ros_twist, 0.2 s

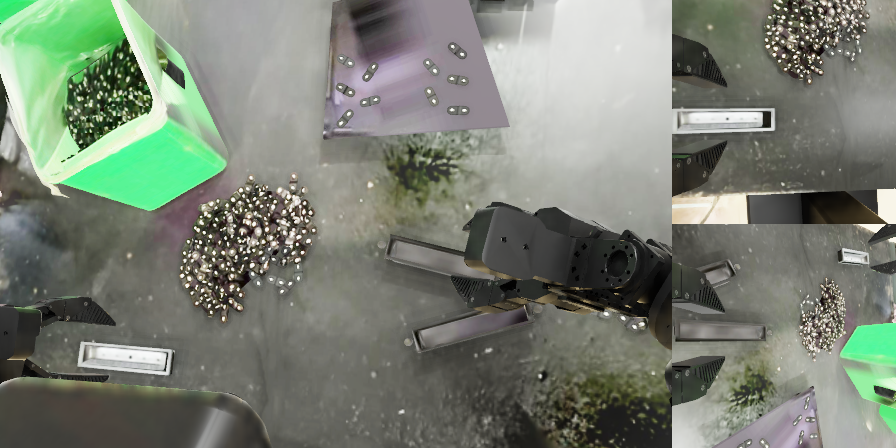R 264 -118 81, 13 63 -76, 98 -21 0, 47. L 150 319 57, 0 -29 -96, -100 4 -1, 57. Camera 146 -205 884, 18 28 -94, 5 -96 -27

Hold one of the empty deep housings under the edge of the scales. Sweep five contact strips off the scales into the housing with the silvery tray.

right_twist: {linear: {x: -0.045, y: -0.002, z: -0.092}, angular: {x: 0.00, y: -0.03, z: -0.03}}
right_gripper: {position: 0.015}
left_twist: {linear: {x: -0.029, y: -0.017, z: -0.068}, angular: {x: -0.02, y: 0.02, z: 0.05}}
left_gripper: {position: 0.042}
